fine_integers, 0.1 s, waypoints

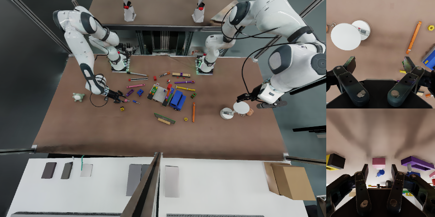R 444 -398 29, 9 70 -71, -99 13 0, 50. L 607 546 436, -4 3 -100, 12 -99 -4, 84. Camera 877 25 1053, -31 0 -95, -2 100 0
44398,-39835,2948,-16334,18517,6725,4979,60734,54574,43589,-30996,-1869,534,8447

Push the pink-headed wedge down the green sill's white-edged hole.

44840,-39784,2127,-16364,18521,6707,4944,60734,54575,43592,-30996,-1867,533,8459
